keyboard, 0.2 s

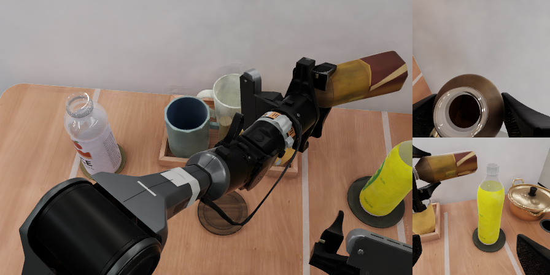R 221 507 178, 33 41 85, 93 0 -36, 99. L 192 516 428, 66 19 73, -9 -94 33, 63. Camera 703, 0 84 54, 100 0 0

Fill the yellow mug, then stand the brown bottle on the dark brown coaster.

L> r3 w1 i1 q1 l3 x41
